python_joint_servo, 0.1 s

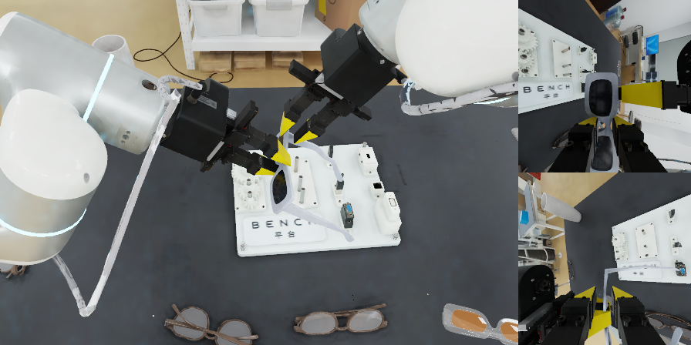R joints 55 -37 -24 108 9 46 33, 560 -19 253, 1 57 -82, -7 -82 -56, 21. L joints 7 -33 -14 126 -12 67 5, 518 3 231, -1 -84 -55, 0 -55 84, 20. Camera 110 35 685, 65 -1 -76, -1 -100 0
right.servo_j([0.952, -0.641, -0.427, 1.889, 0.151, 0.801, 0.576])
right.gripper.move(0.021)
left.servo_j([0.125, -0.573, -0.248, 2.200, -0.204, 1.174, 0.082])
left.gripper.move(0.020)

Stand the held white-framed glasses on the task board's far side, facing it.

right.servo_j([0.939, -0.670, -0.414, 1.890, 0.165, 0.825, 0.568])
right.gripper.move(0.019)
left.gripper.move(0.000)
